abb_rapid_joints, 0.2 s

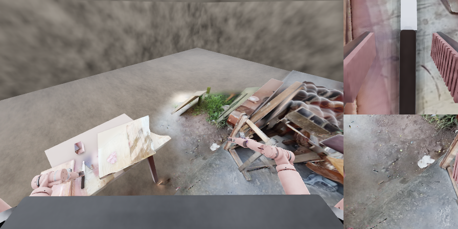R joints -102 84 116 -97 30 45 -16, 575 -462 188, 73 -1 -68, 0 -100 2, 81. L joints -76 -104 60 -91 -1 50 -8, 357 637 51, 38 19 -91, 45 -89 0, 46. Torso joints 325. Base. Camera 57 1 909, 73 0 -68, -1 -100 0
T_ROB_R: MoveAbsJ [-101.7,84.1,116.5,-97.5,30.1,45.2,-16.4], vmax, fine, tool0;
T_ROB_R: g_MoveTo 81.4;
T_ROB_L: MoveAbsJ [-76.3,-104.1,59.5,-91.1,-0.7,50.3,-7.8], vmax, fine, tool0;
T_ROB_L: g_MoveTo 45.8;
Set_torso [324.9];
Set_base [0.0,0.0,0.0];

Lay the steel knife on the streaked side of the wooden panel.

T_ROB_L: MoveAbsJ [-77.8,-103.6,59.7,-84.1,0.1,44.9,-8.6], vmax, fine, tool0;
T_ROB_L: g_MoveTo 45.4;
